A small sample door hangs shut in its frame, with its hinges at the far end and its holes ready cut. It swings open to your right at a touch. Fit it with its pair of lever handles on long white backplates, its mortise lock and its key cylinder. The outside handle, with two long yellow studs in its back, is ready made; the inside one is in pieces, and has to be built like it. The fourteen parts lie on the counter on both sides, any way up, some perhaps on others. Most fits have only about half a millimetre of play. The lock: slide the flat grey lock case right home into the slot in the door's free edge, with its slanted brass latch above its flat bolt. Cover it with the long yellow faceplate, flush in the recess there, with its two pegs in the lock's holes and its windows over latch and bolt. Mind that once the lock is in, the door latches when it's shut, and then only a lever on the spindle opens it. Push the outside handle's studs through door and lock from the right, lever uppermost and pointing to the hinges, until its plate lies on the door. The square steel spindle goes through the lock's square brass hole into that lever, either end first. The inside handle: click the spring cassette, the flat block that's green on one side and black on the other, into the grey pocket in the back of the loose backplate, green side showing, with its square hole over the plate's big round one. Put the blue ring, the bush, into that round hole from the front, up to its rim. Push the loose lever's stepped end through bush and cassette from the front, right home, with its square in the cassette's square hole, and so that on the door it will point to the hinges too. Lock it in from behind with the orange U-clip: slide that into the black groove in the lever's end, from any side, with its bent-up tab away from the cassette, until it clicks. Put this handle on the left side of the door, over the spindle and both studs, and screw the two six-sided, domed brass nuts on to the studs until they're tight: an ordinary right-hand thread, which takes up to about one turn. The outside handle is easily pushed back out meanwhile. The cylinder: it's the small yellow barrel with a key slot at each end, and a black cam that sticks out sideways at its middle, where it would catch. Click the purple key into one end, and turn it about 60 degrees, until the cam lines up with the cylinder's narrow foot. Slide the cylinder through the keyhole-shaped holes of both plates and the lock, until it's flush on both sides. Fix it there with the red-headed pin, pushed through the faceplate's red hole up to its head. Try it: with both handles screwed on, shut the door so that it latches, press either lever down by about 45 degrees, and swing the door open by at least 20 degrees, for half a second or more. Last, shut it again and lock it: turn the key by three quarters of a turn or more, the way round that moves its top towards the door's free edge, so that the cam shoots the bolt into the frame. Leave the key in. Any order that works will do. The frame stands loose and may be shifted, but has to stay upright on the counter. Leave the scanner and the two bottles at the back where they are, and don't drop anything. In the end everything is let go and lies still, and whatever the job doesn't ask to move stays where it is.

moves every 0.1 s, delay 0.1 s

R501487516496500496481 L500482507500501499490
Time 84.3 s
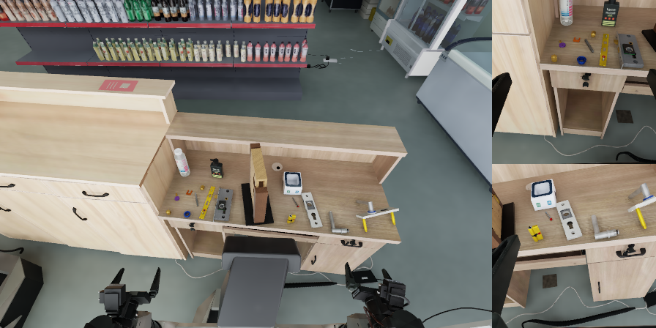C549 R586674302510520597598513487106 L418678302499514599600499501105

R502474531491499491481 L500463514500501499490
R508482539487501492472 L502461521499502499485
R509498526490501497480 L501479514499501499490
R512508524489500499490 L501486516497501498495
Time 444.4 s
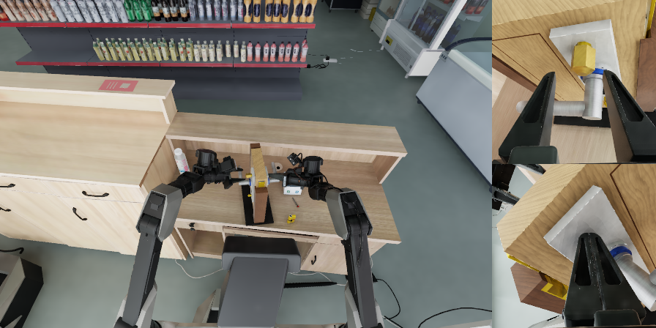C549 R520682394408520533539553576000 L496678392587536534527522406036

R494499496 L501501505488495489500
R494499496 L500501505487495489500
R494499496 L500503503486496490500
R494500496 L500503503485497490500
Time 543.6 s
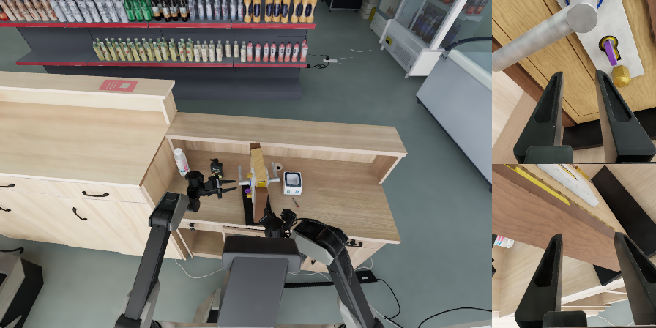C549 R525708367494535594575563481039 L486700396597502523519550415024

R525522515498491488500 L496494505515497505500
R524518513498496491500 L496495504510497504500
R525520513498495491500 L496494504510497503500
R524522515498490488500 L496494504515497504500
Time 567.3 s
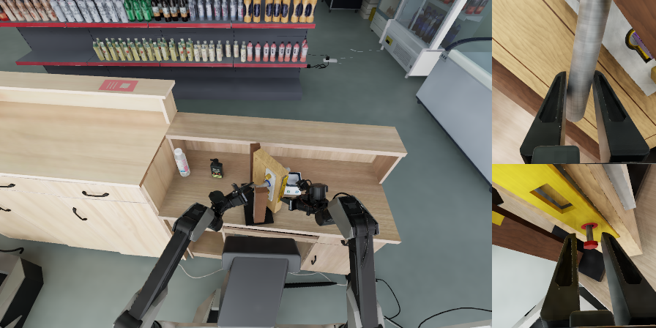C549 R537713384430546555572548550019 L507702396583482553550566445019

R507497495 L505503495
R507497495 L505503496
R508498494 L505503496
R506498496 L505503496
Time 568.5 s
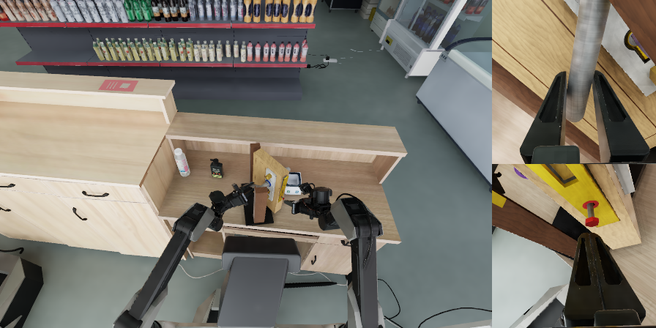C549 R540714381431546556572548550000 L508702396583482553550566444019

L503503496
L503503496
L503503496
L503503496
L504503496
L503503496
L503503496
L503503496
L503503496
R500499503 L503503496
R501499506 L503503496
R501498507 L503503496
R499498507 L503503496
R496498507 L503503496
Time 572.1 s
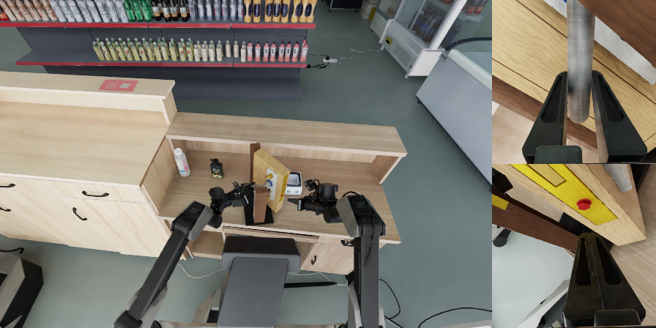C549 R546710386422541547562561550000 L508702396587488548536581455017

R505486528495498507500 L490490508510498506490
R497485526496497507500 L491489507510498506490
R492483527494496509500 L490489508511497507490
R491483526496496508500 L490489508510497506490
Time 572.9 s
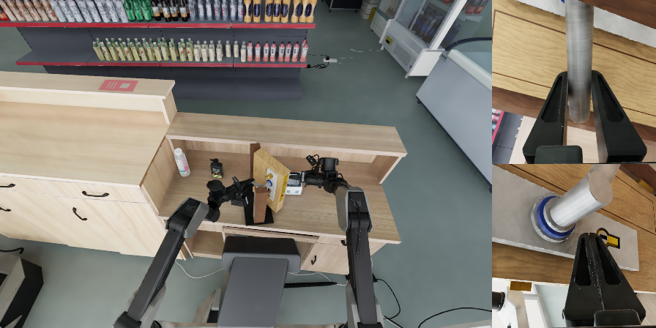C549 R542699406409526532539580545000 L507697398589494545517596477017

R499506499 L490485508515497510490
L491485508516497510490
R499497500 L492484507516497510490
R499497500 L493485506516497510490
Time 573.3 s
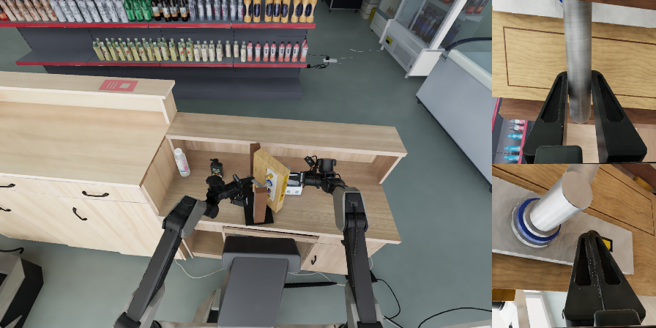C549 R541701405409526532539581544000 L506694398590500544503600495017

R499498500 L494484506516497510490
R500498500 L494483506517498510490
R500498500 L494487505512498507514
L494490505507498502500
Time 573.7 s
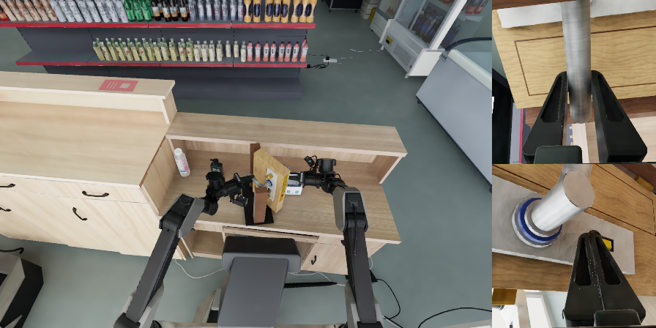C549 R541701405409526531538581544000 L507693397590504543492599508024

L494491506505497500496
L488491511505495500489
L486492512504495500495
L486490511505495500500
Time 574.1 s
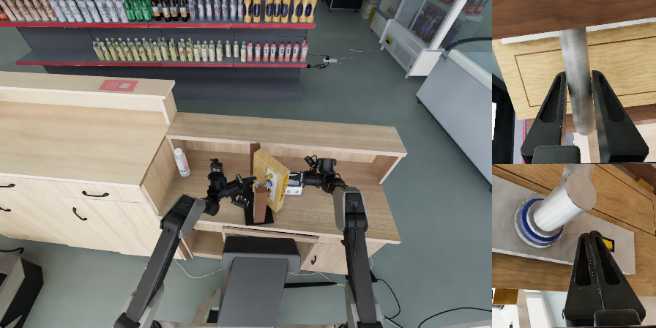C549 R541701405409526531538581544000 L508693396591504542492599508018

L490490509504496500500
L492490507503497500500
L493491507503497499518
L494491506503498499518
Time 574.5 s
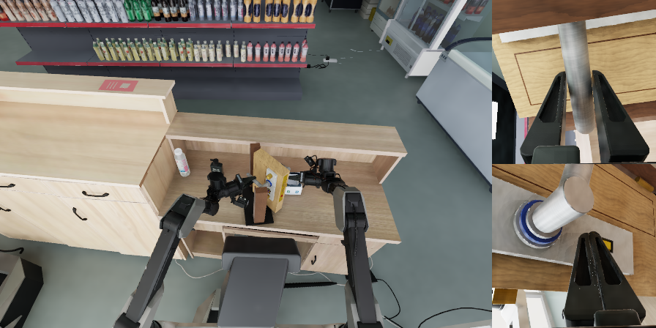C549 R541701405409526531538581544000 L507692398590503544492599510027

L497495503502499500509
hold
hold
hold
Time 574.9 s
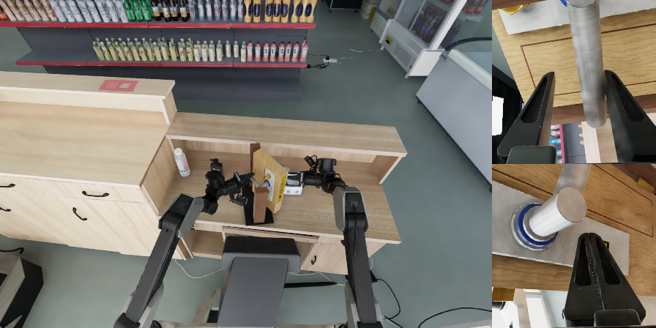C549 R541701405409526531538581544000 L506691399589502545492599512037

hold
L489500494
L480501489
L478501490499500500500
L482503491492501497500
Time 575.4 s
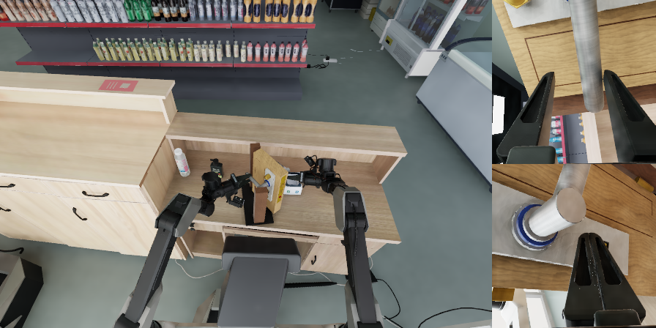C549 R541701405409526531538581544000 L500689397589501546492599513037

L487508489486502494500
L493515491488502497500
L499520494485502497500
L502519496480502494500
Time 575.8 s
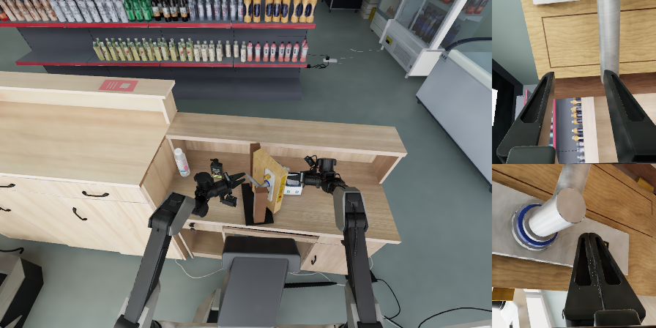C549 R541701405409526531538581544000 L496687395589499546500600501037

L502518496479503493500
L502518496480503493500
L501518496480502493500
L501517496480503493500
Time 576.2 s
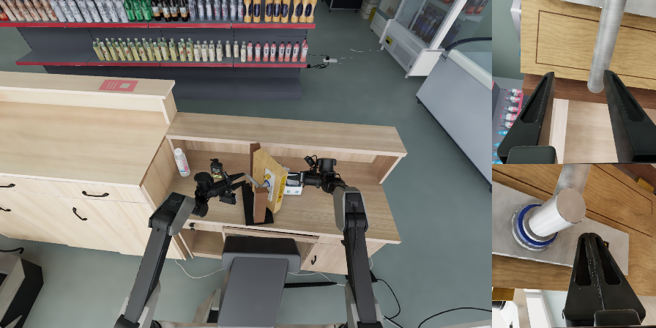C549 R541701405409526531538581544000 L497689395590500543513595473037

L501516496480503493500
L501515497480502492500
L502516496480502492500
L502517496481503493500
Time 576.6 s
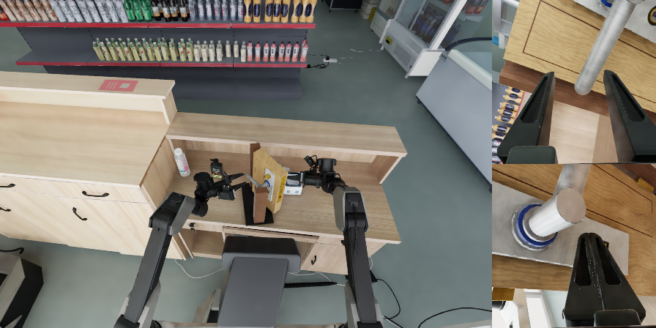C549 R541701405409526531538581544000 L496689395591500542522585453037

L501516496480503493500
L500515497480502493500
L501516496480503494500
L501517496479503494500
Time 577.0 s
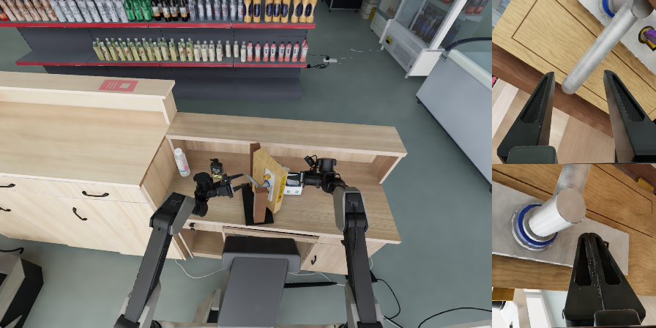C549 R541701405409526531538581544000 L496690394592500540530567431037

L501517496479502494500
L501516496479502494500
L501516496479503494500
L501516496479503493500
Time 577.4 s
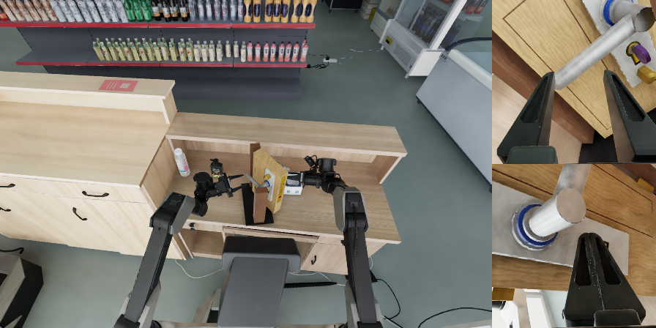C549 R541701405409526531538581544000 L496691394593501538533547418037

L500516496479502494500
L501517496480502494500
L501514496487502497500
L501514497494502500500
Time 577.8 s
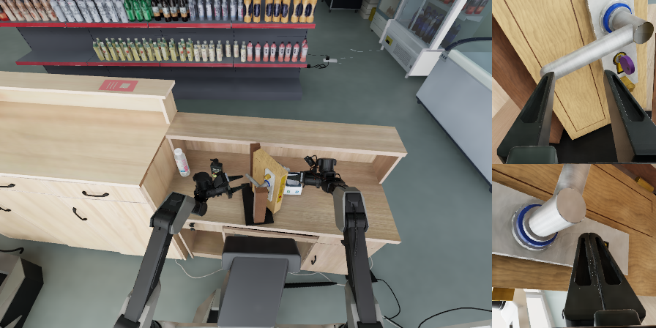C549 R541701405409526531538581544000 L496692394593501537535526410037

L501513497495502501500
L501513496495502501500
L501513496496501501500
L502513496496501501500
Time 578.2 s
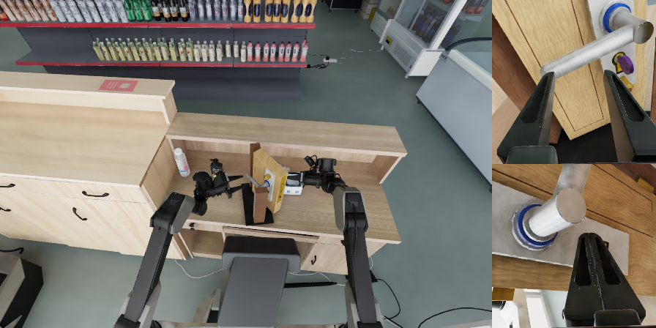C549 R541701405409526531538581544000 L496692394593501536535526410037

L502511497496501500500
L501507498
L501504498
hold
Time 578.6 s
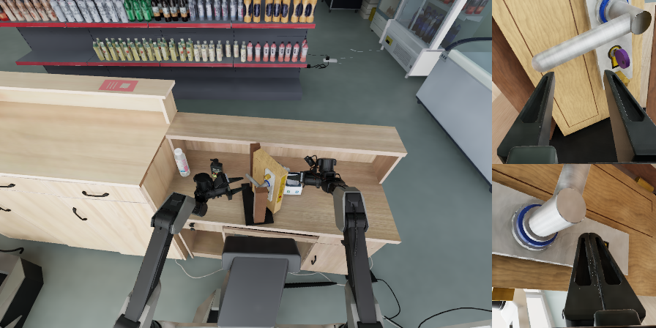C549 R541701405409526531538581544000 L496695393593503535534523409037

hold
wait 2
L500500500493500497500
L499501500486501494500
L499502500485501493495
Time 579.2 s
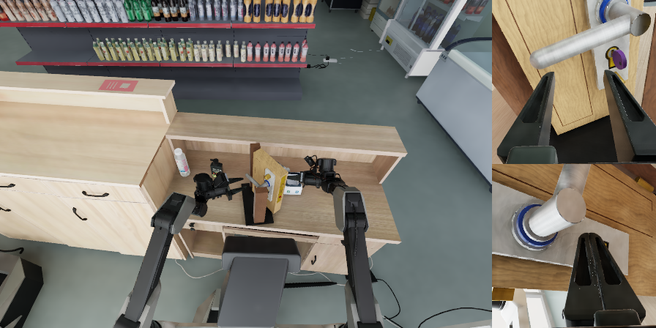C549 R541701405409526531538581544000 L496695393594503534534511407037

L499503500485501493495
L498501501485501493500
L498501502484501494500
L498501502484501494500
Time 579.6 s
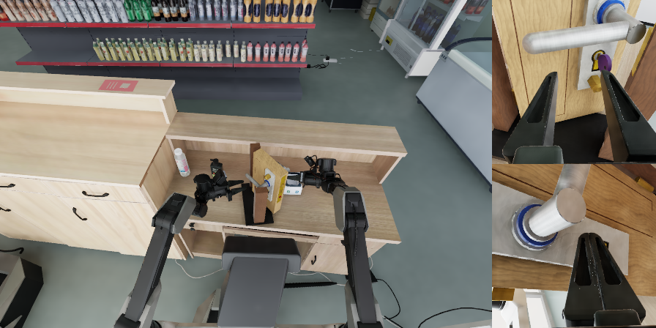C549 R541701405409526531538581544000 L496696393595502532532481407032

L498502501484501494500
L498503501483501494500
L498502501483501494500
L498501502484500495500
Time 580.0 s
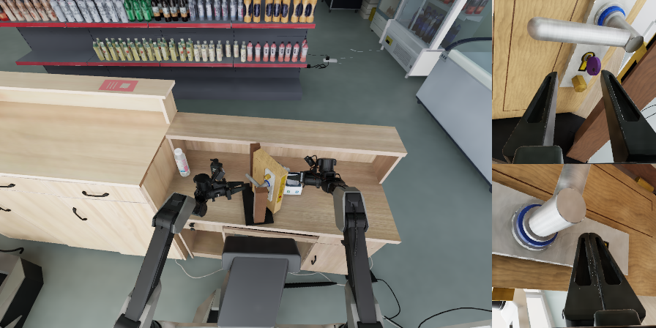C549 R541701405409526531538581544000 L496697393595503530528455415032

L498501502484500495500
L498501501484501494500
L498502501484501494500
L497502502484501494500
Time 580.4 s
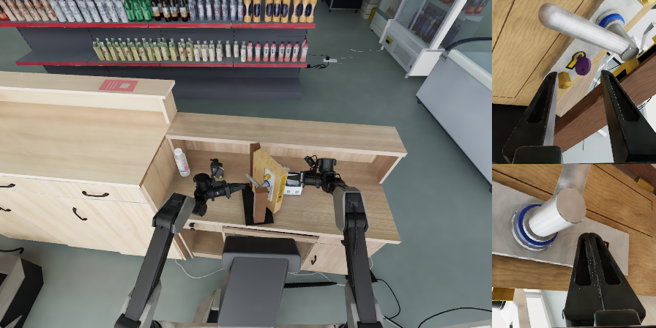C549 R541701405409526531538581544000 L495698393596503528523435428032

L498501502485501494500
L497501502485500494500
L498501501484501494500
L498502501484501495500
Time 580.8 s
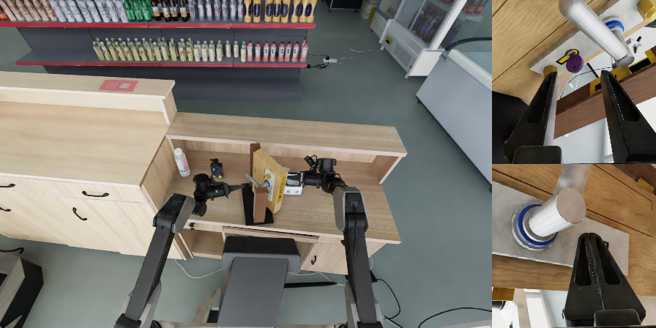C549 R541701405409526531538581544000 L495699393597502526516415449032

L498502502484501495500
L497502502483501495500
L497503502483501495500
L497503501483501495500
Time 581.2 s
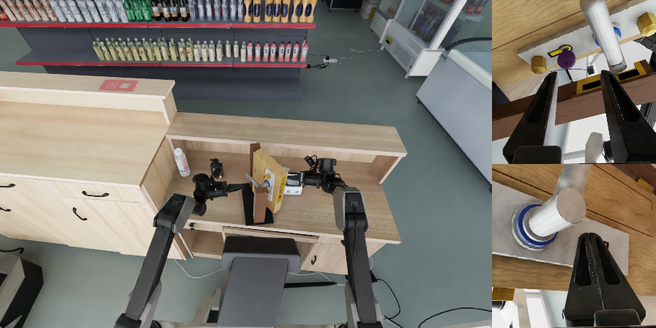C549 R541701405409526531538581544000 L494700393597502524510405470032

L498502501484501496500
L498502502484501496500
L498501502484501495500
L497502502484500495500
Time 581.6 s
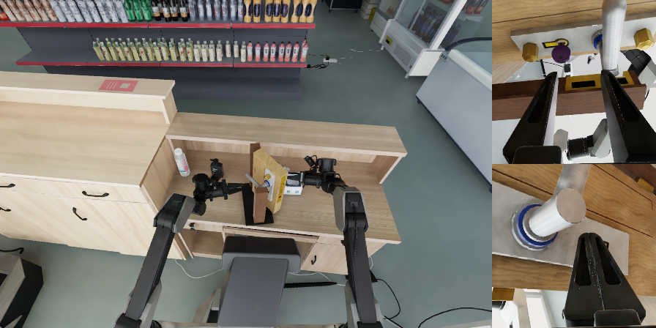C549 R541701405409526531538581544000 L494701393598503521503400496032

L497503501484500496500
L498501501484501496500
L498501501483501495500
L498502501484501495500
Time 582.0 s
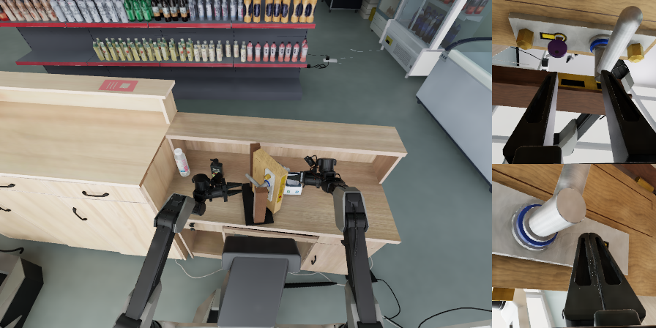C549 R541701405409526531538581544000 L493702393598502519497403526032

L497504501484501496500
L497503501483501496500
L497502501483501496500
L498503501483501496495
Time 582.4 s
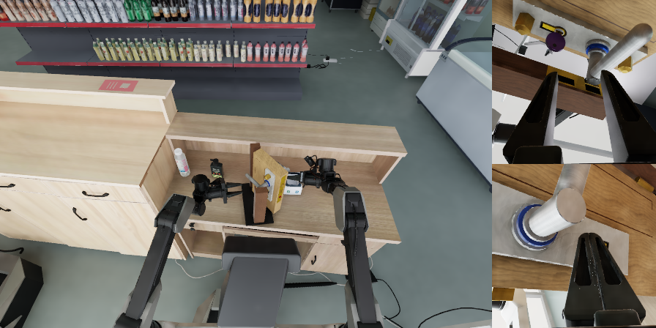C549 R541701405409526531538581544000 L493704393599502517493414550031

L498504501483501496495
L498503501483501497500
L497503501484501497500
L497502502483501497500
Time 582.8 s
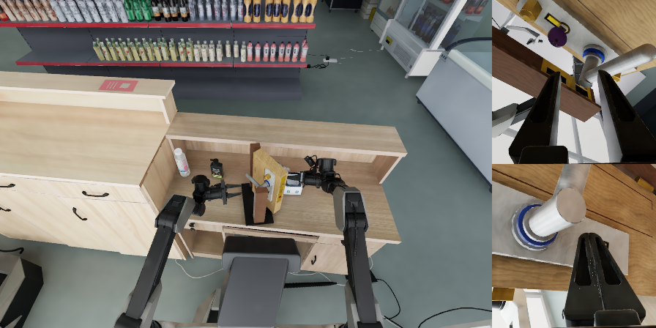C549 R541701405409526531538581544000 L492705393599502515491428569028

L497503501483501497500
L497502501484501496500
L497502501484501496500
L497503501484501497500
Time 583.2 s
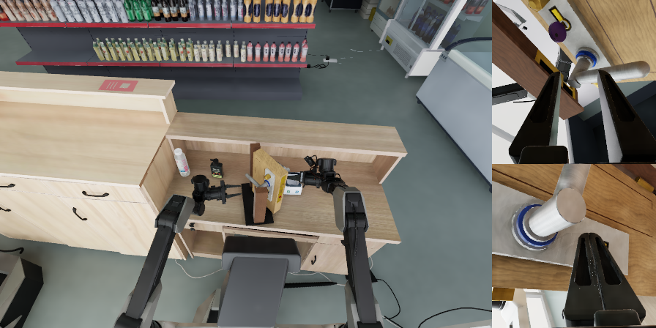C549 R541701405409526531538581544000 L492707392599502513490450586028

L498502501484501497500
L498501501483500496500
L498503501483501496500
L498502500492501498500
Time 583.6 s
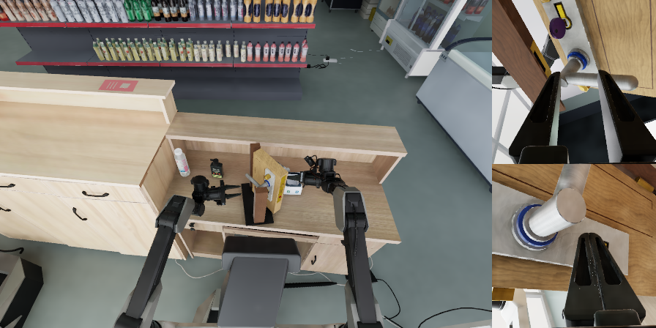C549 R541701405409526531538581544000 L491708392599500511490475596028

L498501501
L499499501
L499498501
L499498501
L499498501
L499499501
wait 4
R493500493
R485501487500501500500
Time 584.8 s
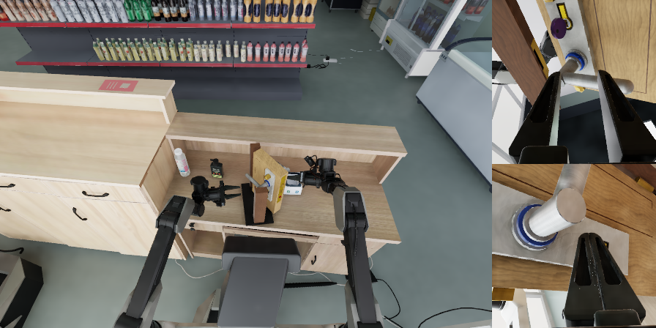C549 R540701404409526532538581544000 L491708392599500511490476596028

R480500483
R480498482
R482497484
R482498484
